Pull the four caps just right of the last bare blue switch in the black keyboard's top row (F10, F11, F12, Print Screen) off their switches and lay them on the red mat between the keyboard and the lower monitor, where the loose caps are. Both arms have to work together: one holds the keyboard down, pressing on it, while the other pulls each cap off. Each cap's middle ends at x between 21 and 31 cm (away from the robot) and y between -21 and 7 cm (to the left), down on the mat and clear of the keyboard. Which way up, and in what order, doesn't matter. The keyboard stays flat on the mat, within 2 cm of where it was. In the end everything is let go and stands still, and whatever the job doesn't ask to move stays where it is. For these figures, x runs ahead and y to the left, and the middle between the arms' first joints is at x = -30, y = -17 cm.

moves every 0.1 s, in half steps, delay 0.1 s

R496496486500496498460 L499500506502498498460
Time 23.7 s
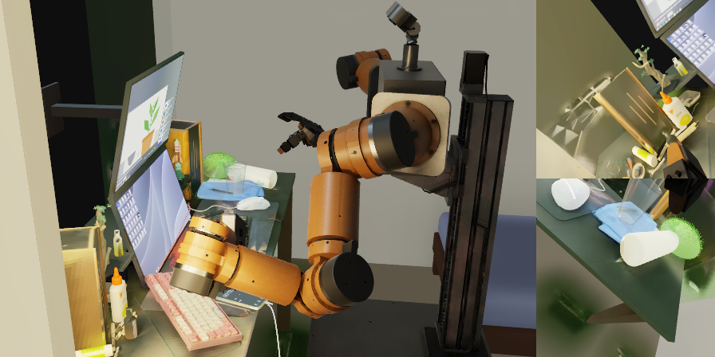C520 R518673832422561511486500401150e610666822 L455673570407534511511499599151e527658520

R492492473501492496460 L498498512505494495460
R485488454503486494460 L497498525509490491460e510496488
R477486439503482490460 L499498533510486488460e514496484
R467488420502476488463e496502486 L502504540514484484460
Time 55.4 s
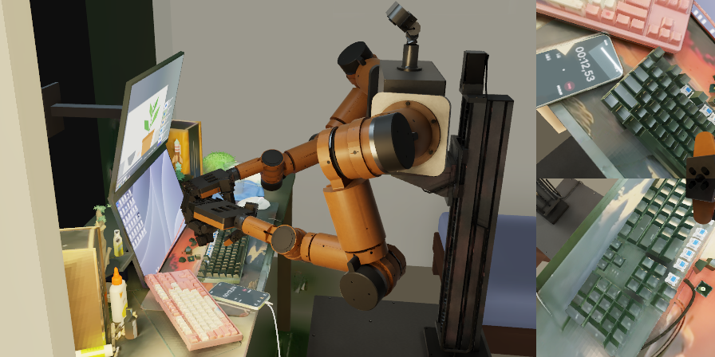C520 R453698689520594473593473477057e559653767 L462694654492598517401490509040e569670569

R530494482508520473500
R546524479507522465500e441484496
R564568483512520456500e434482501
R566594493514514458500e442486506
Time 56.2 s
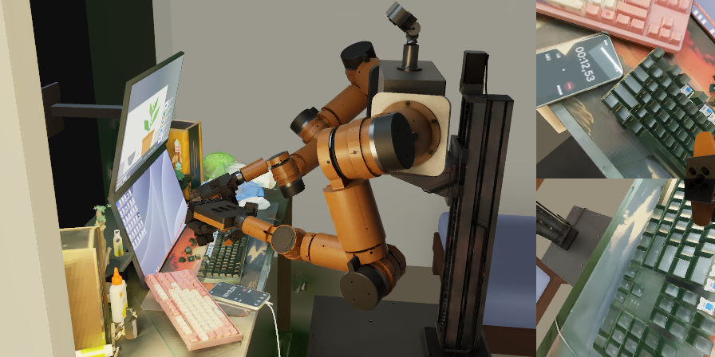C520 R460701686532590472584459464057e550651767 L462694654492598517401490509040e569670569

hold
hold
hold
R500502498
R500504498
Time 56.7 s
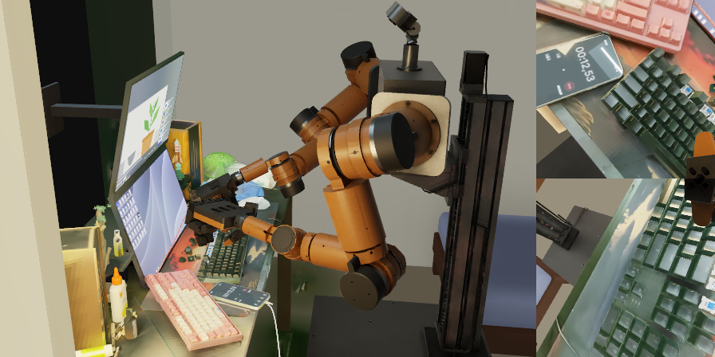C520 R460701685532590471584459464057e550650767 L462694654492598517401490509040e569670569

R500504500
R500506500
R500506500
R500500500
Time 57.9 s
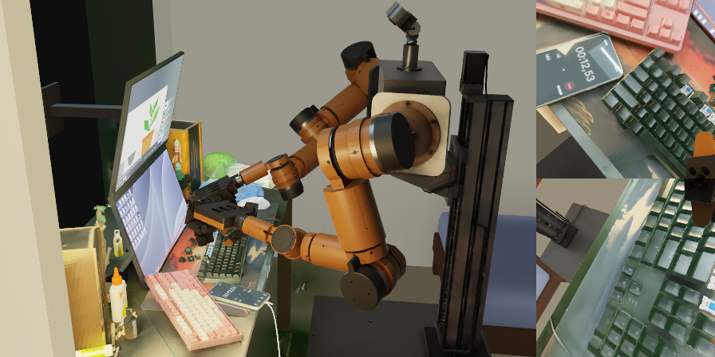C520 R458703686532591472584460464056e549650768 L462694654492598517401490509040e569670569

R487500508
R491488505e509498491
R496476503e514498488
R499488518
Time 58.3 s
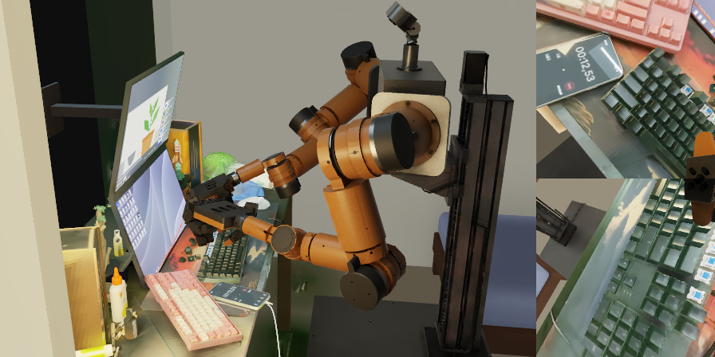C520 R456701687531591472585460464056e549650768 L462694654492598517401490509040e569670569

R495502537
R498514527
R499520510
R501512504e510502497
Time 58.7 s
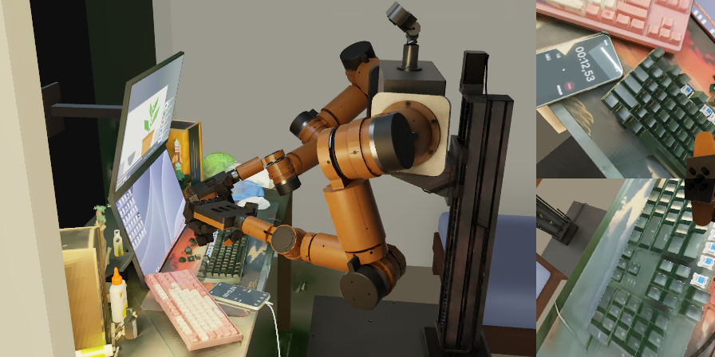C520 R456702692531591472584460464056e550653770 L462694654492598517401490509040e569670569

R500504502e509500493
hold
hold
hold
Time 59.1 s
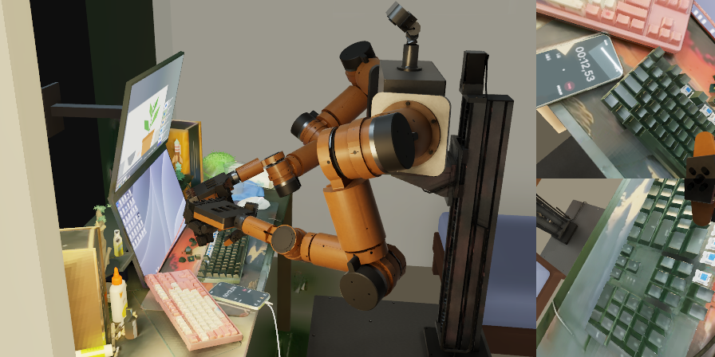C520 R456703692531591472584460464056e551653770 L462694654492598517401490509040e569670569

R502504500
R502508500
R500510500
R500510500
R494506503
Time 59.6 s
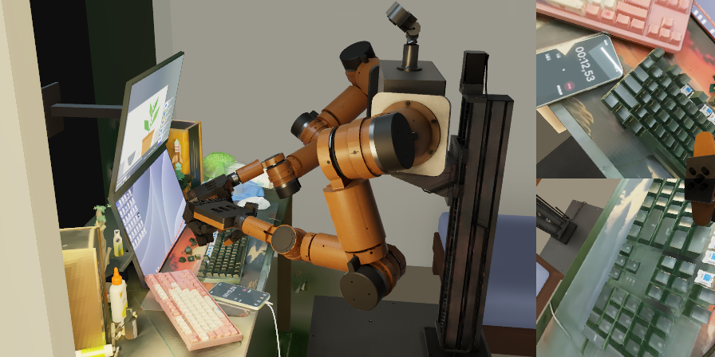C520 R456705692531591472584460464056e551653770 L462694654492598517401490509040e569670569

R487502506
R484500504
R484500504
R490488503
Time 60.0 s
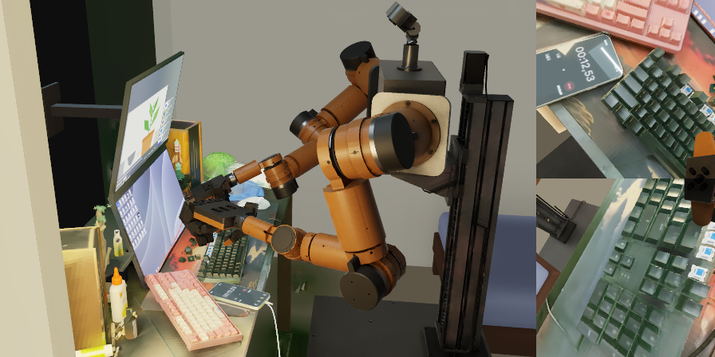C520 R453705693532591472584460465056e550652770 L462694654492598517401490509040e569670569

R498476502
R500484498
hold
hold
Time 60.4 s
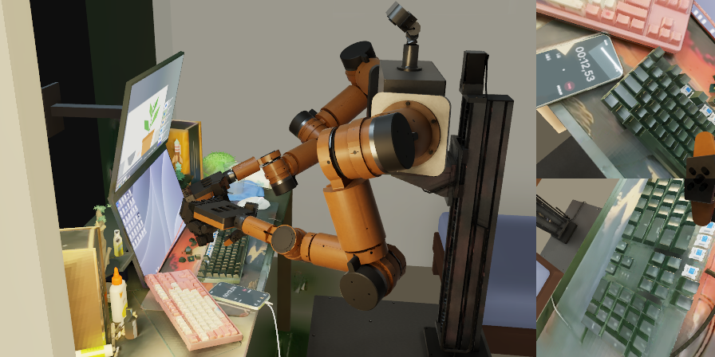C520 R453702693531591472584460464056e550652770 L462694654492598517401490509040e569670569

hold
R509498505498490500500
R517498508498480500500
R519502509498476498500
R521502509498472498500e517510508
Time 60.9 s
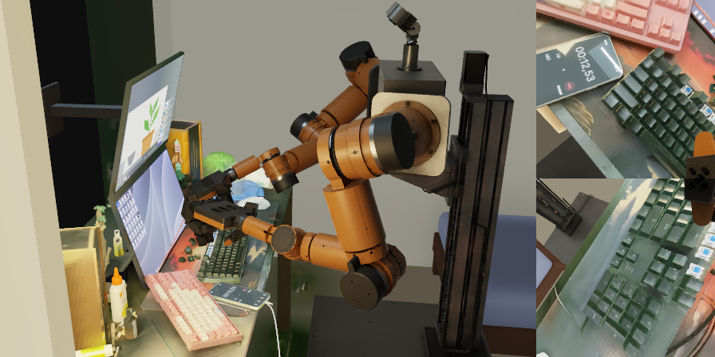C520 R456702695535591477589460477056e552653772 L462694654492598517401490509040e569670569

R517506506498480498500e533496473
R512510500495490497500
R509510495495496497500
R505510493495500497500
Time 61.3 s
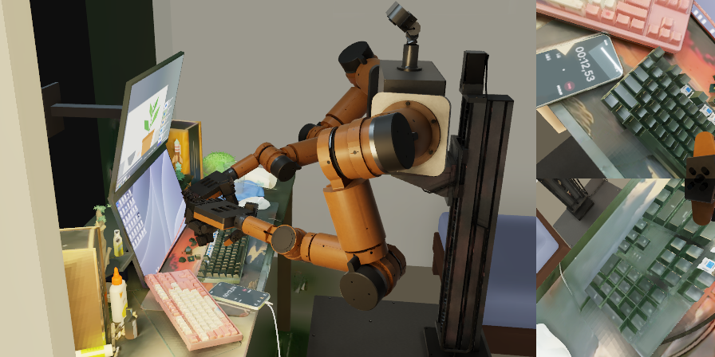C520 R458704696537591481591460487056e556653768 L462694654492598517401490509040e569670569

R502510498
R500510500
R494506503
R488502504
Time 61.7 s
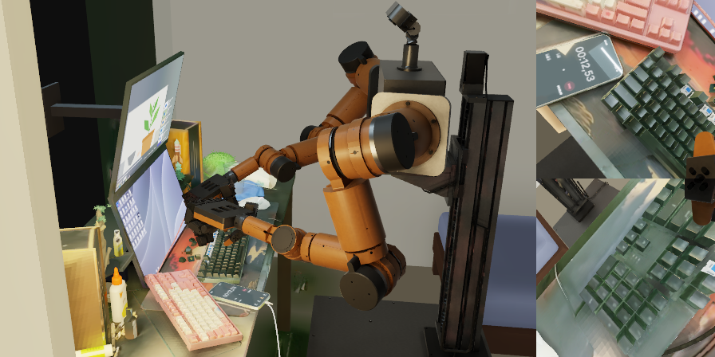C520 R458705695538590480590459487056e557652767 L462694654492598517401490509040e569670569

R486500502
R486498502
R492484501
R498470500
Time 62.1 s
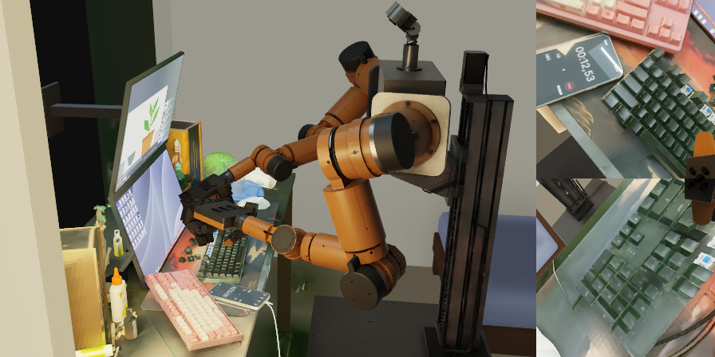C520 R455704696538591480590460486056e555650766 L462694654492598517401490509040e569670569

R500480498
hold
hold
hold
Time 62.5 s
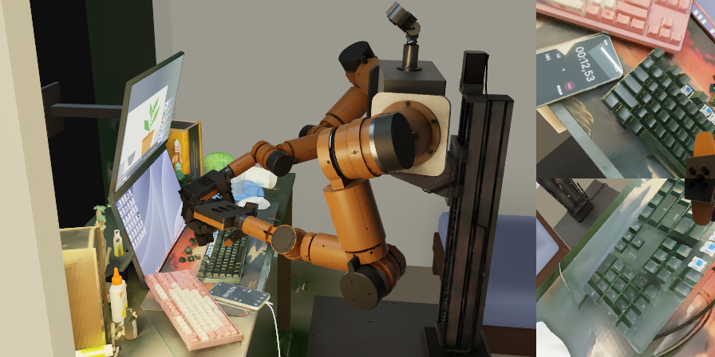C520 R455702696537591480590460486056e555650766 L462694654492598517401490509040e569670569

R503466504
R503434510505502505500
R503460504503500506500
R500492500
hold
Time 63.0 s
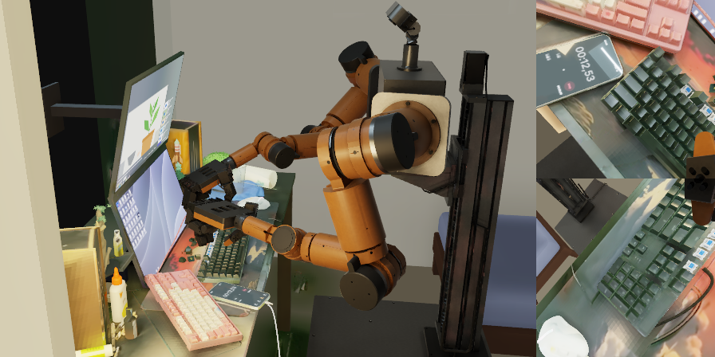C520 R456694697535592482591462485056e557651766 L462694654492598517401490509040e569670569

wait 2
R514460514502502502500
R514460514
R504490501
hold
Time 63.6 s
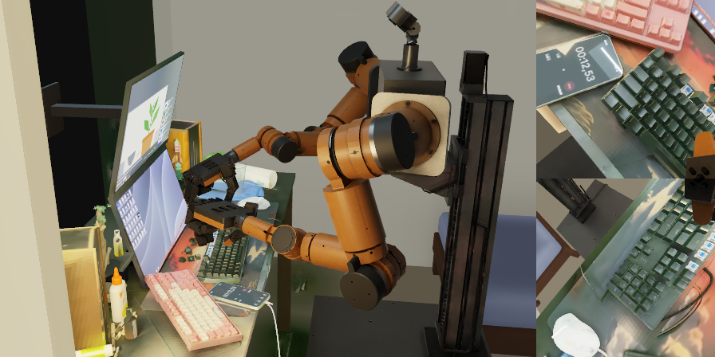C520 R458689699534592482592463483057e559653767 L462694654492598517401490509040e569670569

hold
hold
R497476521500504514500
R494452541502506530500
R496454545504506530500
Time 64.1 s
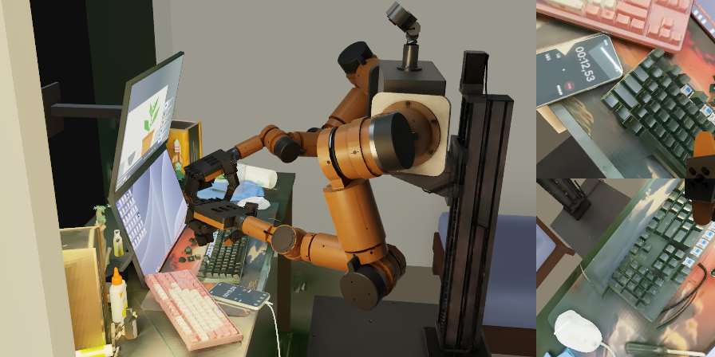C520 R457683703522596482595475481056e562656769 L462694654492598517401490509040e569670569

R496456543504506528500e526536543
R499476522502504514500e507524535
R501500508
hold
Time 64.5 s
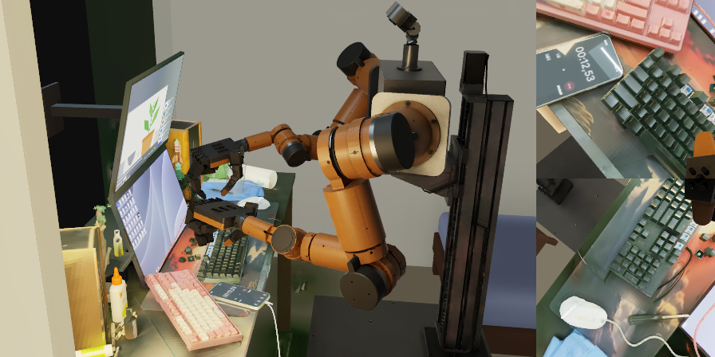C520 R456677709510598483596486478056e566661774 L462694654492598517401490509040e569670569

hold
hold
hold
hold
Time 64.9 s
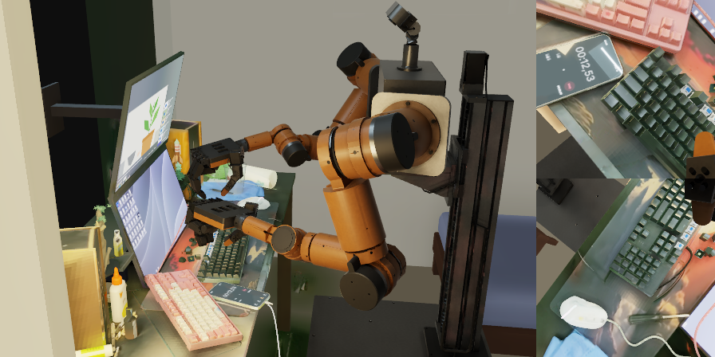C520 R456677709510598483596486478056e566661774 L462694654492598517401490509040e569670569

hold
hold
hold
hold
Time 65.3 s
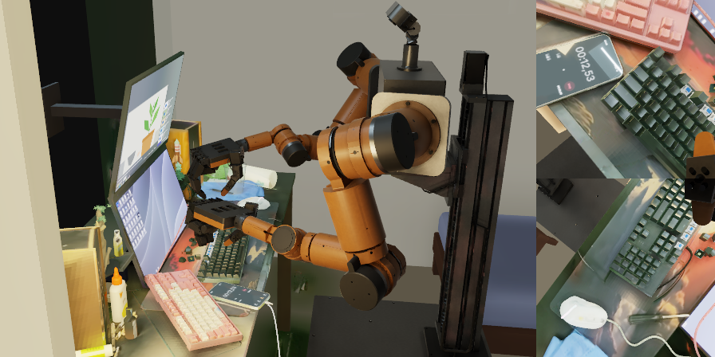C520 R456677709510598483596486478056e566661774 L462694654492598517401490509040e569670569

hold
hold
hold
hold
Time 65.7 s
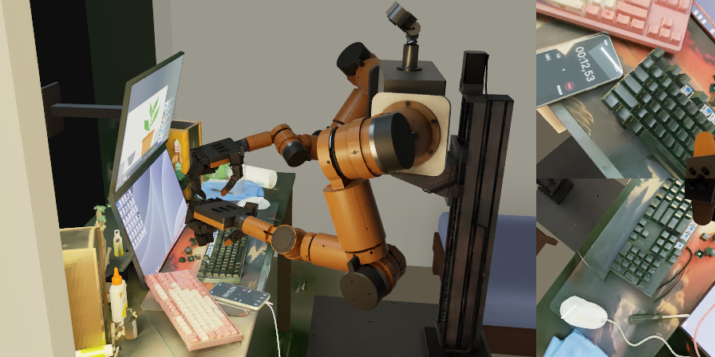C520 R456677709510598483596486478056e566661774 L462694654492598517401490509040e569670569

done
